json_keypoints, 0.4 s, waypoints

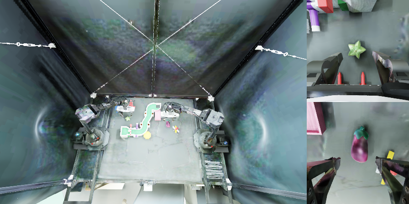R 152 -145 69, -25 1 -97, 3 -100 -2, 55. L 203 230 55, -24 0 -97, 2 100 0, 64. Camera -234 9 1226, 45 -1 -90, 2 -100 2
{"right": {"points": [181.8, -145.9, 185.2, 151.0, -107.2, 69.6, 153.6, -181.8, 68.1]}, "left": {"points": [232.3, 229.3, 171.3, 204.2, 271.3, 54.7, 202.4, 187.8, 55.0]}}

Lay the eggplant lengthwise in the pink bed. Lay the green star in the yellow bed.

{"right": {"points": [185.5, -146.1, 163.6, 152.6, -110.2, 47.6, 155.2, -186.2, 48.2]}, "left": {"points": [226.1, 226.4, 158.3, 198.4, 269.0, 41.8, 195.6, 184.9, 42.1]}}
